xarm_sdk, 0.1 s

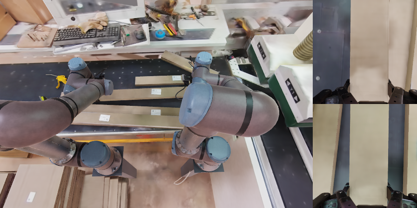R 403 -246 72, 0 0 -100, 100 1 0, 70. L 399 371 73, 1 0 -100, -100 -1 -1, 70. Camera -154 -8 975, 47 0 -88, -3 -100 -2
right.set_servo_cartesian([403.4, -246.1, 72.3, 179.9, 0.1, 90.7])
right.set_gripper_position(681)
left.set_servo_cartesian([399.1, 370.9, 72.5, -179.6, 0.0, -89.2])
left.set_gripper_position(683)

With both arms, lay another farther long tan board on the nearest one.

right.set_servo_cartesian([301.1, -212.5, 70.2, 179.9, 0.1, 87.7])
right.set_gripper_position(537)
left.set_servo_cartesian([326.7, 403.6, 69.8, -180.0, 0.1, -92.3])
left.set_gripper_position(536)
